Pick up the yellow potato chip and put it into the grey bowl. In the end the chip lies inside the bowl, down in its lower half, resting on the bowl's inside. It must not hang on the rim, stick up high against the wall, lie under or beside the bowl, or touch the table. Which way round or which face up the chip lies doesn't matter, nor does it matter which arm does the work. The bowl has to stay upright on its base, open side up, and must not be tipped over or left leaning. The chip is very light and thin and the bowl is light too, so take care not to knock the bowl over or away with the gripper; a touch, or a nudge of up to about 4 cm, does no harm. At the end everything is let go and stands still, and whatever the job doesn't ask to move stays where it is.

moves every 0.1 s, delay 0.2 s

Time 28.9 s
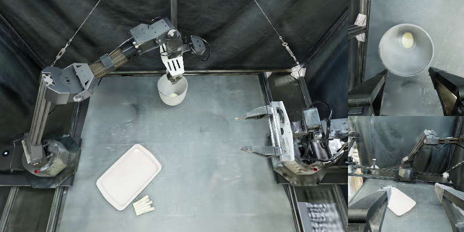C565 R543622299400495495495490599065 L498662372506600507530505405065

L502486498502500497500
L502486497501500497500
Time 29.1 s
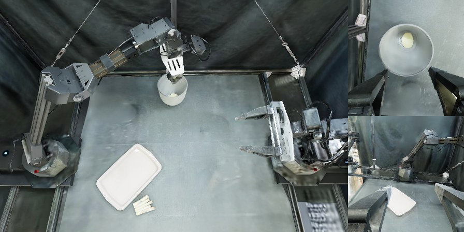C565 R543622299400495495495490599065 L498662372506600507530505405065

L502487497501500497500
L502487498502500497500
L502487498
L501487497
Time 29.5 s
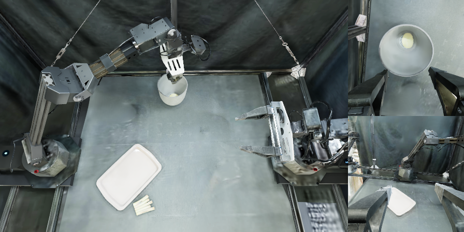C565 R543622299400495495495490599065 L499662372507599508530505405065

L501487497
L501487497
